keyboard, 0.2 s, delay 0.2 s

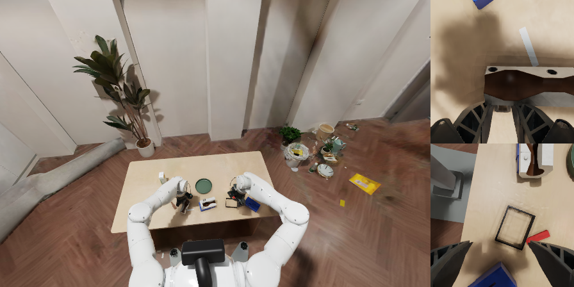R 140 1132 535, -18 98 -2, -30 -4 95, 70. L -237 1228 572, -1 100 1, -29 0 -96, 20. Camera 1257, 0 73 68, 100 0 0

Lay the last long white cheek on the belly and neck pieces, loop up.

R> x1 L> a3 q8 x20
